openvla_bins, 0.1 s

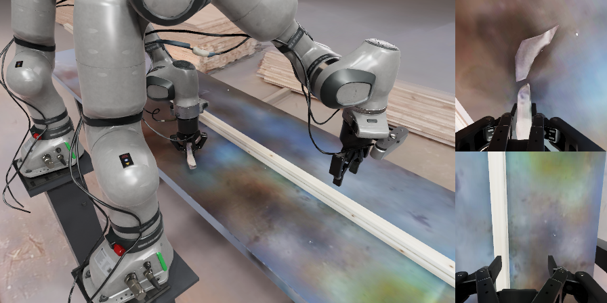R 311 68 853, 0 81 58, -76 38 -53, 74. L -141 12 1210, -1 81 59, 99 -8 13, 24. Camera 756, 0 -81 -59

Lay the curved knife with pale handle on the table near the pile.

128 128 128 128 128 128 211 128 130 129 128 128 128 1
